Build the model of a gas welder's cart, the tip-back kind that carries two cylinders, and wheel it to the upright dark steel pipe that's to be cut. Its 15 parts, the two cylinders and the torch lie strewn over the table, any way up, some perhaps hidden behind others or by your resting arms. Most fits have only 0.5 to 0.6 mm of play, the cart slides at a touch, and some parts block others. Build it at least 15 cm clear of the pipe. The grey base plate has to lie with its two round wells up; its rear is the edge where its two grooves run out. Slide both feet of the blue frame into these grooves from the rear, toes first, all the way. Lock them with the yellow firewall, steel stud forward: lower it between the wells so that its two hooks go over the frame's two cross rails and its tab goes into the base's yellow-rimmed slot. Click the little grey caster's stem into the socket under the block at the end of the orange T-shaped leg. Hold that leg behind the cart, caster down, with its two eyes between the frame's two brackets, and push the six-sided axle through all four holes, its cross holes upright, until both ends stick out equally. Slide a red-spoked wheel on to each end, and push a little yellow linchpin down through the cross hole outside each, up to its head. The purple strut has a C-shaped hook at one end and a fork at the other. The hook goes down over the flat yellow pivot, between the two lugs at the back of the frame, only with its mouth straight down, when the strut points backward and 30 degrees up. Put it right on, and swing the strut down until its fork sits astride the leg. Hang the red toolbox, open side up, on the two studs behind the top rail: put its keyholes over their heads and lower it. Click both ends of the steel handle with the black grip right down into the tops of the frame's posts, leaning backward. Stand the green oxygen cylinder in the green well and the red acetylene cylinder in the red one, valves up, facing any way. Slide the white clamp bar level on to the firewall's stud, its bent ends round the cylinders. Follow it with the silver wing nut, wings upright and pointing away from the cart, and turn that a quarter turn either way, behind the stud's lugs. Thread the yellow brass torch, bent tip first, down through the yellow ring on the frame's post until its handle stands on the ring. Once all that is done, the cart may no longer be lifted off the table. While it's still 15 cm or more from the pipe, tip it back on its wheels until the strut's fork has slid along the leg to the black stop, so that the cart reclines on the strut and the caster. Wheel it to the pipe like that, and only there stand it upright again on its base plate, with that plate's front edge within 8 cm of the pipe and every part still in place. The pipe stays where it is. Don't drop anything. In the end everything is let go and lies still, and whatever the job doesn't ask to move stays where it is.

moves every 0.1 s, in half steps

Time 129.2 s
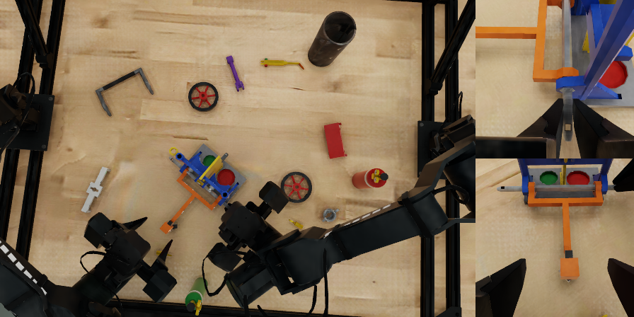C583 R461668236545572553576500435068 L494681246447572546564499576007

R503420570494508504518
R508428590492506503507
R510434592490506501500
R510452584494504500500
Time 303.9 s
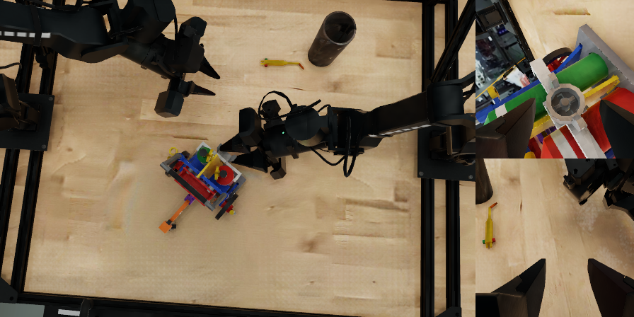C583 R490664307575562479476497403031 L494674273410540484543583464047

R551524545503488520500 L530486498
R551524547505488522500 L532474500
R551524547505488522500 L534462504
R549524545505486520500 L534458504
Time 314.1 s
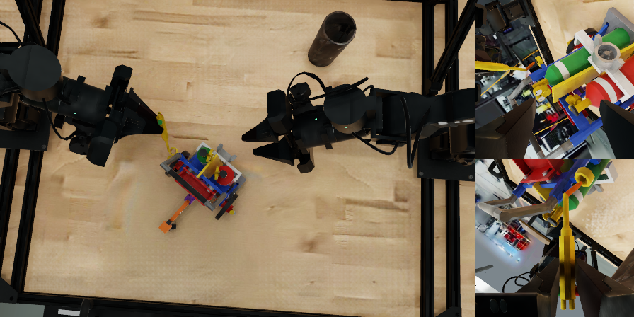C583 R467643280587543476494558581011 L504655274410540484543583464047

R502506500498496500490
R502508502
R500508502
R500508502
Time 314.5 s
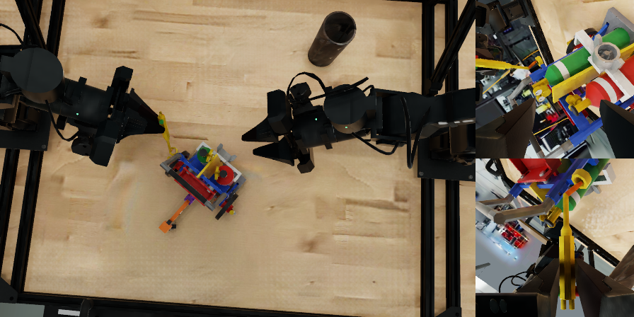C583 R467644280588542478492559581011 L504655274410540484543583464047

R500510500
R500510500
R500510500
R500512502
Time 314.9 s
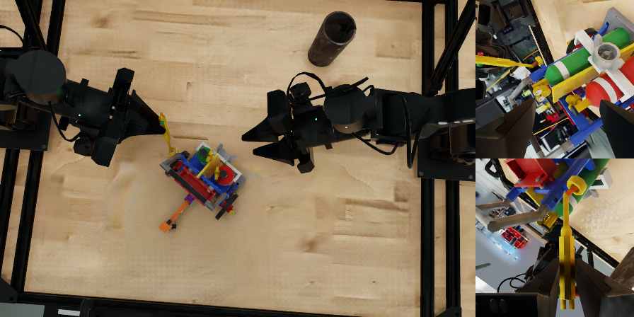C583 R467646280588542478492559581011 L504655274410540484543583464047

R500508502
R500506496508500499490
R502506494516498501490
R501506492520498501490
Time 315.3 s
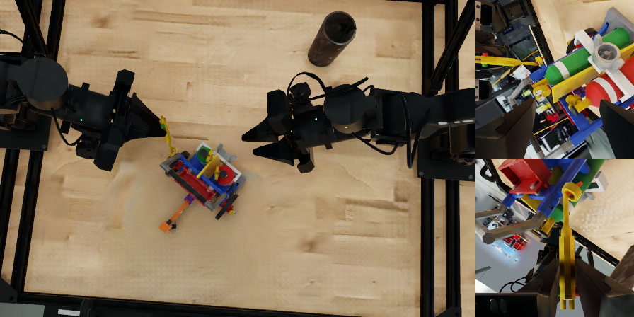C583 R467647279588543479492555583011 L504655274410540484543583464047

R502500494520498501490
R501500492520500501490
R501500492520498503490
R501500490520498503490
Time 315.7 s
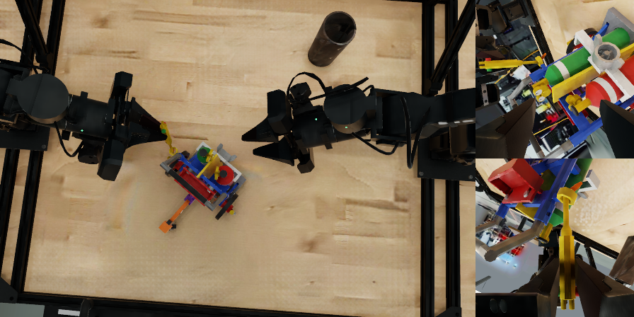C583 R467648278587547486492542590011 L504655274410540484543583464047

R502498494512500501490
R500500494512500501490
R499500492514500501490
R501502490518498501490
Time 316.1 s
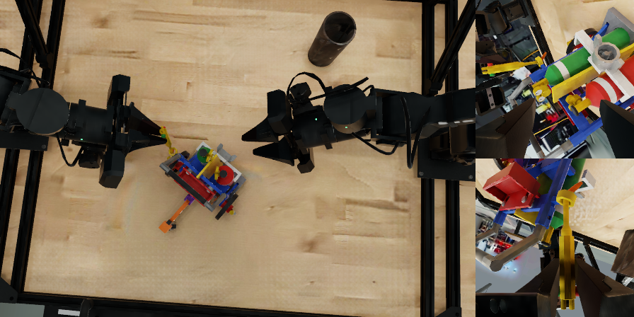C583 R467648277587549491491533594011 L504655274410540484543583464047

R501504492518498501490
R501502492514500501490
R502502494514500501490
R502504494514500501490
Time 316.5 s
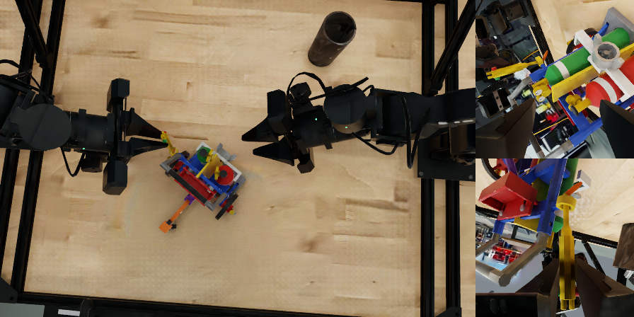C583 R468649275586550497491521597011 L504655274410540484543583464047

R500506494514498501490
R502506494514498501490
R501506492514500501490
R499506492514500501490
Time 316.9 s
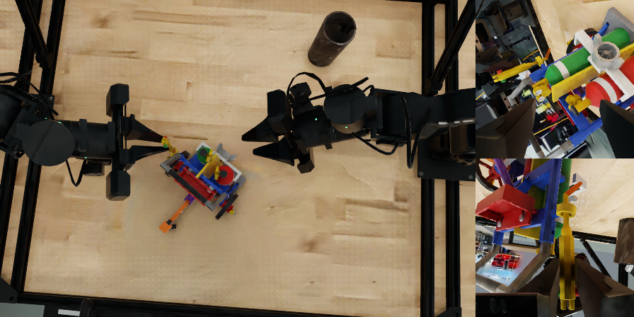C583 R468650274586551502491511599011 L504655274410540484543583464047

R500506494510500499490
R502508496508500499490
R502510498508498501490
R500508498508498501490
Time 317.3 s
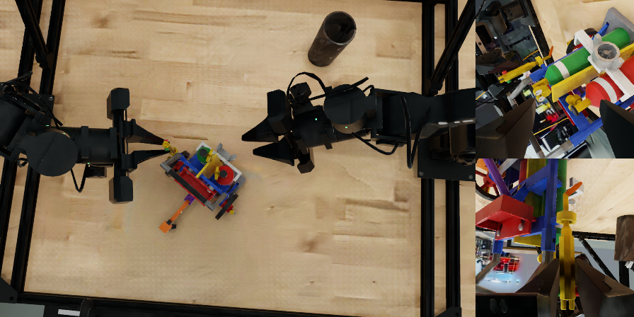C583 R468652273586551506491505599011 L504655274410540484543583464047

R500510496508500499490
R500510496508500499490
R500506498
R500506500
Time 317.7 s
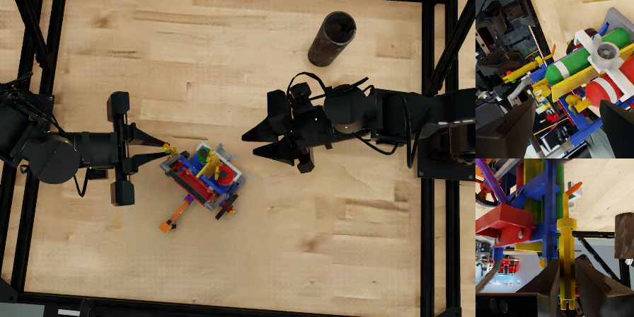C583 R468653272586551508491500600011 L504655274410540484543583464047

R502510500
R500512500
R500510500
R500504500
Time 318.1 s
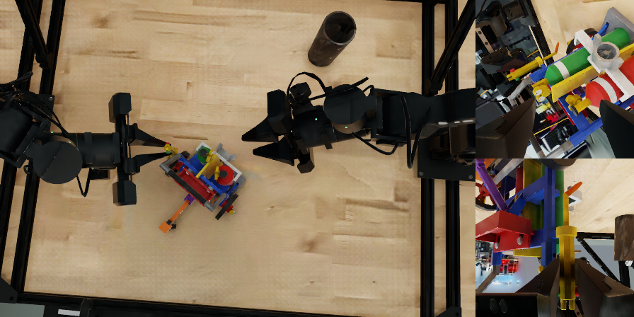C583 R468654272586550508490500600011 L504655274410540484543583464047

R500504500
hold
hold
R500502500500500502514 L514492501
R500502500500500502513 L528480504
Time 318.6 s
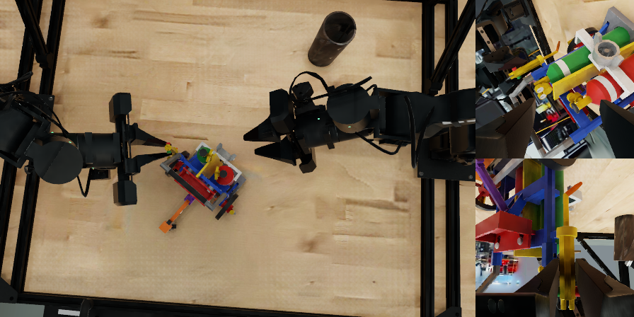C583 R468655272586551508490500600017 L506653274410540484543583464047

R500502500500500500511 L546472505
L559464506
L542474503
L542476503
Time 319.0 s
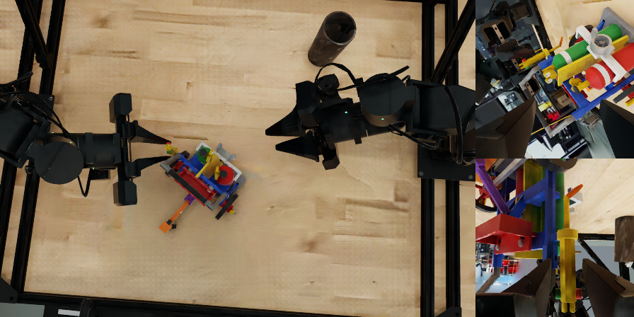C583 R468655272586551508490500600023 L514648275410540484543583464047

L554468504
L560466504
R486490499 L558464504
R472484498 L560462504
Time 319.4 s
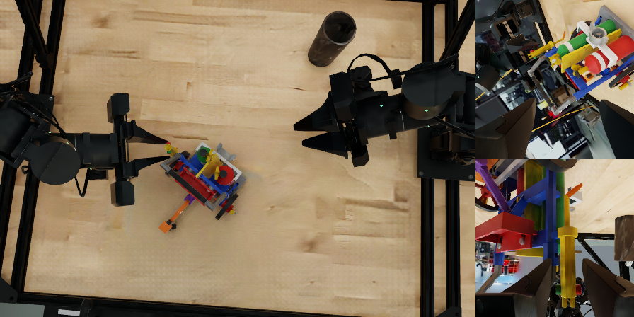C583 R467654272586551508491500600023 L525641276409539484542583464047

R470484498 L554466502
R470484494490498501506 L548468503
R465480490480496499506 L548468501
R473482488470492500500 L542472501
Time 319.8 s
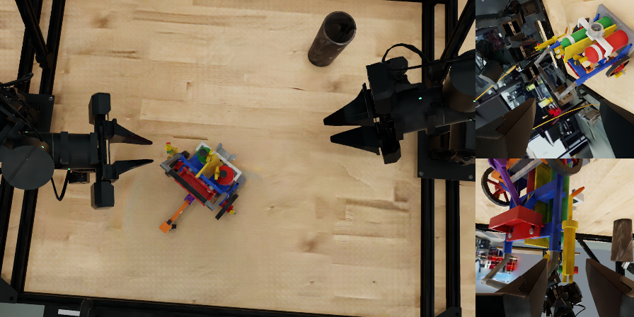C583 R460650270586552505488509599029 L536633277409539484542583464047

R485488487464490500500 L536478500
R495490486460490501500 L518488501
R495492486460490501500 L506496500
R495490488462488501500
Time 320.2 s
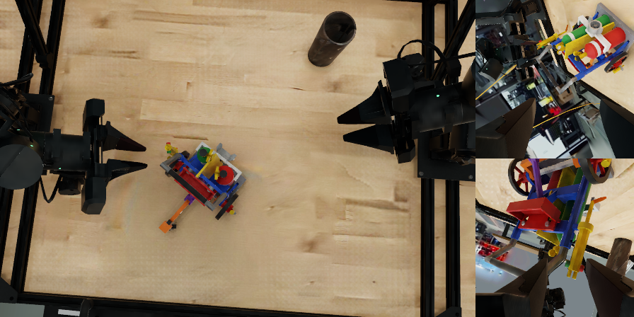C583 R459649268585553499482531593029 L539631277409539484542583464047

R497490490462488503500
R497488490462488503500
R497488490462488503500
R497488490462488503500
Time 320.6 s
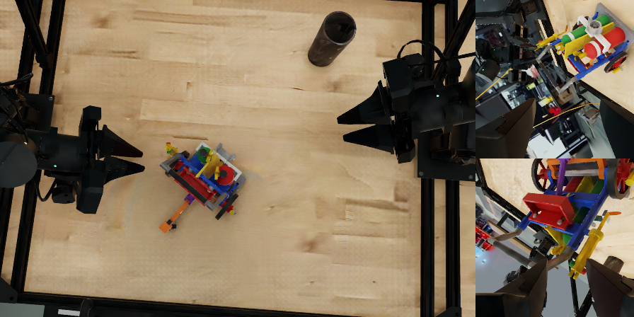C583 R458646265584553493471556578029 L539631277409539484542583464047

R499488492462488503500
R499488492462488503500
R499488492462486503500
R500488494462486505500
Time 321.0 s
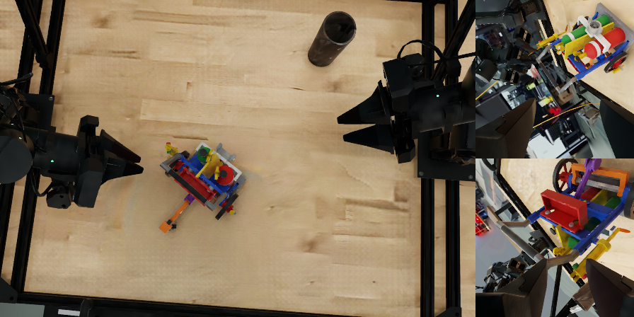C583 R458644264584553488463573558029 L539631277409539484542583464047

R500488496462486505500
R502488496462488505500
R502488496462488505500
R504488496462486505500
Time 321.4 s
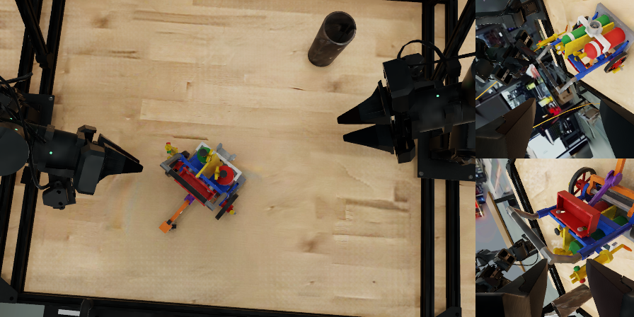C583 R458642263584552483456583534029 L539631277409539484542583464047

R504488496462486505500
R504488496462488505500
R506490498462486505500
R506490498462488505500
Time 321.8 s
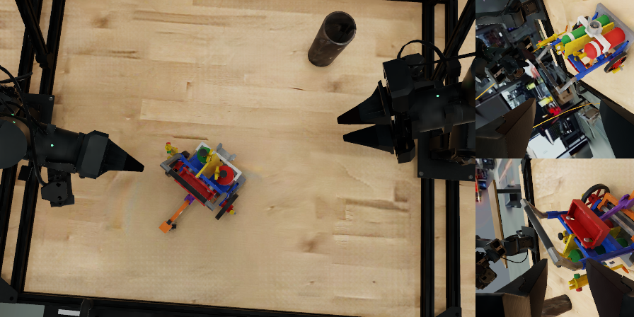C583 R459640262584550478450587507029 L539631277409539484542583464047

R506488498462488507500
R508490497462488507500
R510490495462488507500
R510494495462488507500
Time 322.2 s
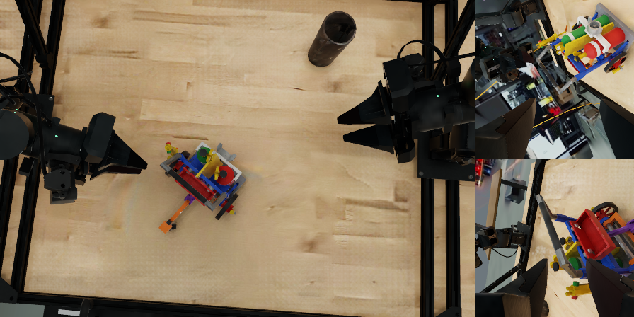C583 R461638261584547474447582480029 L539631277409539484542583464047

R510492495462488507500
R512494495462490509500
R512496495462490509500
R514496493462490509500
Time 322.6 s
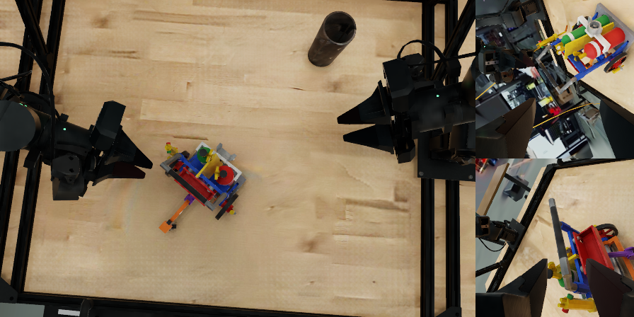C583 R463636260584545469446571455029 L539631277409539484542583464047

R516498493463490511500
R522502493467492510500
R521504489470494508500
R520504493478496505500
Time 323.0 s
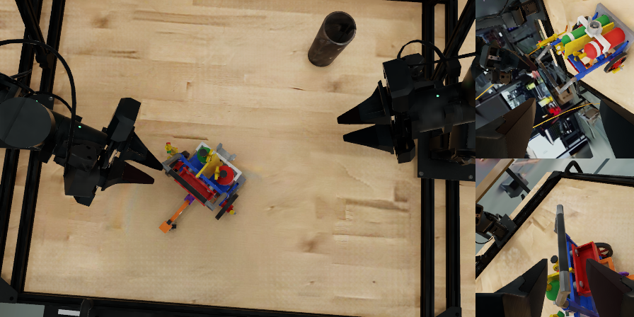C583 R467637259583542464445555438029 L539631277409539484542583464047

R516504493488498503500
R512506495
R510504493
R510504497
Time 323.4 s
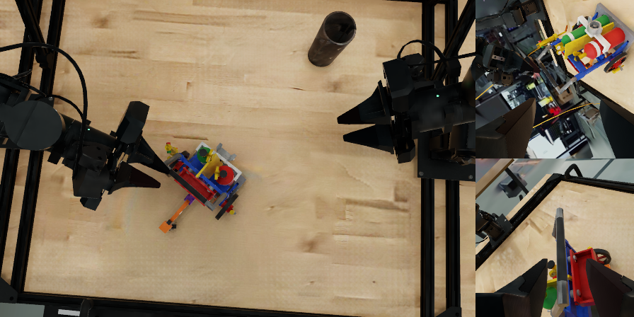C583 R469638258583542463444553436029 L539631277409539484542583464047

R510502497
R510504497
R508504495
R506502498
